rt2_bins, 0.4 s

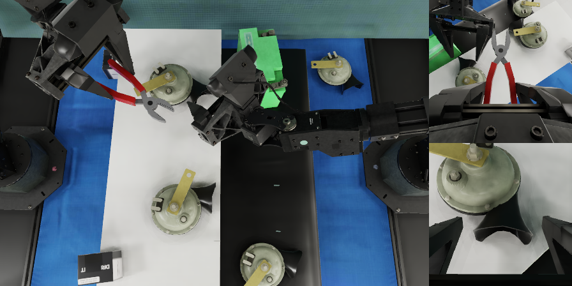R 105 19 239, 57 65 -50, 75 -66 -1, 67. L 67 147 350, -29 -43 -86, -84 54 1, 46. Camera -166 -4 811, 28 0 -96, 1 -100 0

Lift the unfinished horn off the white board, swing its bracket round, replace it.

0 137 141 112 128 128 128 1 128 128 128 128 128 128 91
